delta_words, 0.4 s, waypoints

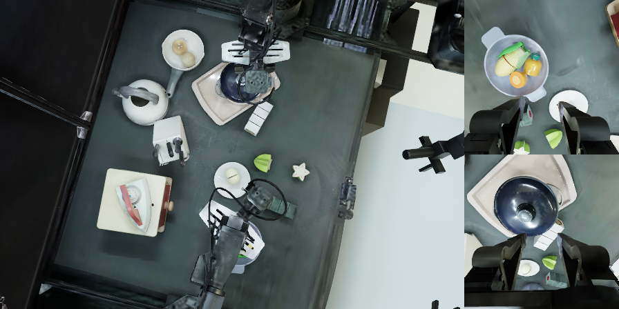R 52 935 301, 2 97 -23, 100 -1 1, 42. L -7 935 -77, -1 100 1, -77 -1 63, 41. Camera 1082, 0 99 10, 100 0 0

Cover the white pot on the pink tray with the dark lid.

R right 12 up 15 near 10 tipnear 1 ccw 1 tipleft 1 L right 0 tipaway 0 open 1
